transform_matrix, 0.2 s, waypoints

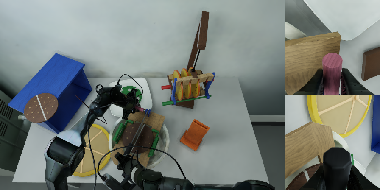R 154 78 198, 47 49 -73, 42 60 68, 20. L 411 33 135, 18 -43 -88, 87 -34 34, 15. Camera -2 -11 944, 51 2 -86, 0 -100 -2
right matrix: -0.774 0.422 0.472 0.154 0.629 0.601 0.493 0.078 -0.076 0.679 -0.730 0.198; gripper: 0.020
left matrix: 0.451 0.874 0.180 0.411 0.835 -0.342 -0.431 0.033 -0.315 0.345 -0.884 0.135; gripper: 0.015

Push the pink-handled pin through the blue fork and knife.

right matrix: -0.764 0.444 0.469 0.154 0.642 0.598 0.480 0.074 -0.068 0.667 -0.742 0.197; gripper: 0.000
left matrix: 0.435 0.881 0.183 0.413 0.842 -0.327 -0.428 0.042 -0.318 0.341 -0.885 0.133; gripper: 0.000
